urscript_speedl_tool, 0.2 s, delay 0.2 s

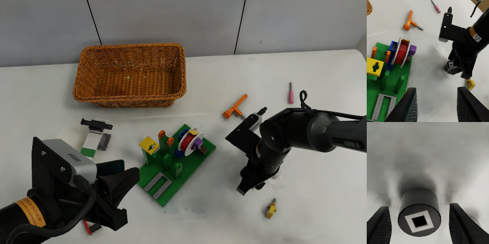R 173 656 249, 0 100 0, 68 0 73, 45. L -91 419 164, 64 46 61, 77 -39 -50, 30. Camera 684, 0 85 52, 100 0 0

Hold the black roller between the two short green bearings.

speedl(in_tool([0.003, 0.000, 0.001, 0.00, 0.00, 0.00]), a=5) # right
rq_move(139) # right
speedl(in_tool([0.000, 0.000, 0.000, 0.00, 0.00, 0.00]), a=5) # left
rq_move(179) # left
